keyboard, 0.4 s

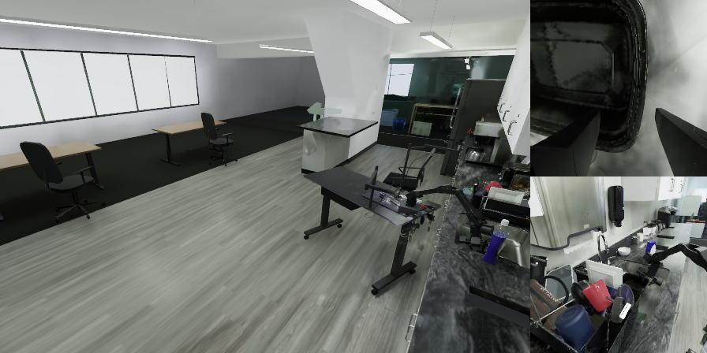R 1410 1113 1406, 24 95 -18, -73 30 61, 43. Camera 1180, 0 38 92, 100 0 0

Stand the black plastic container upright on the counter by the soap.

> d3 f20 w1 l1
